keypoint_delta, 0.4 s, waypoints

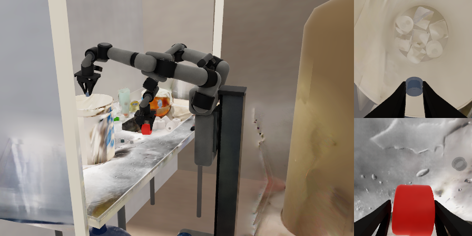R -163 710 1786, 3 100 9, -98 2 19, 50. L -412 462 1610, -10 99 12, 96 13 -26, 20. Base. Camera 796, 0 34 94, 100 0 0

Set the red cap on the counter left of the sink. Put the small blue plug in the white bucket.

R495510481482500502522500494 L501496501484498506512502498 B500500500
